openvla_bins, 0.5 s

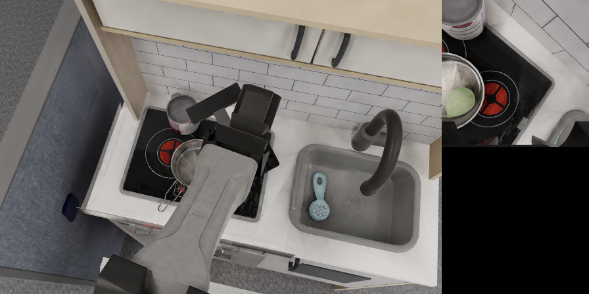R 58 44 728, 6 -2 100, 88 -46 -6, 44. Camera 816, 0 -36 -93

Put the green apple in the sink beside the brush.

91 122 129 112 122 92 150
